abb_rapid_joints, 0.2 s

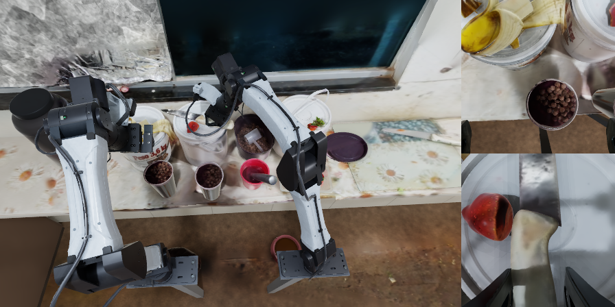R joints 29 125 132 -71 -19 -30, 421 64 210, 20 49 -85, 90 -44 -4, 37. L joints 12 76 98 -85 7 12, 272 265 303, 46 -2 -89, -3 -100 1, 98. Camera -119 21 836, 54 -2 -84, -5 -100 -1
T_ROB_R: MoveAbsJ [28.8,125.2,131.7,-70.7,-19.3,-30.0], vmax, fine, tool0;
T_ROB_R: g_MoveTo 37.0;
T_ROB_L: MoveAbsJ [11.8,76.4,97.9,-84.6,6.9,11.6], vmax, fine, tool0;
T_ROB_L: g_MoveTo 98.2;

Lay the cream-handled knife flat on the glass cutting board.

T_ROB_R: MoveAbsJ [28.4,122.2,132.9,-71.9,-19.6,-30.3], vmax, fine, tool0;
T_ROB_R: g_MoveTo 31.5;
